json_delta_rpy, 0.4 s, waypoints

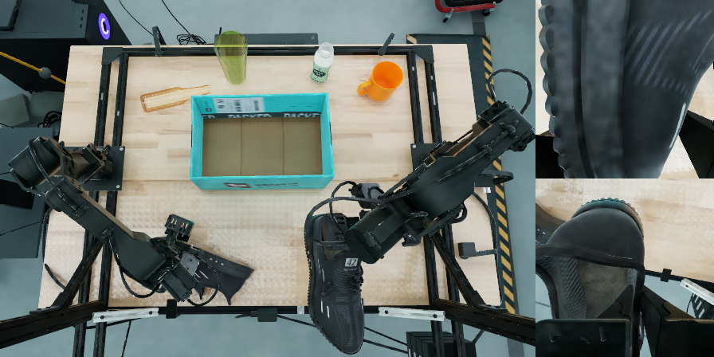R -213 -169 278, -23 23 -95, 5 -97 -25, 6. L -221 239 51, 9 3 -100, -92 38 -7, 61. Camera -244 -4 981, 22 0 -98, -1 -100 0

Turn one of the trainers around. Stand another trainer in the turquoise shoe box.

{"right": {"position": {"x": 57.4, "y": 49.8, "z": -5.0}, "rotation": {"roll": -1.9, "pitch": 2.5, "yaw": -22.2}, "grip": 0.00}, "left": {"position": {"x": -0.1, "y": 0.1, "z": 0.1}, "rotation": {"roll": -0.1, "pitch": 0.0, "yaw": 0.1}, "grip": 0.25}}
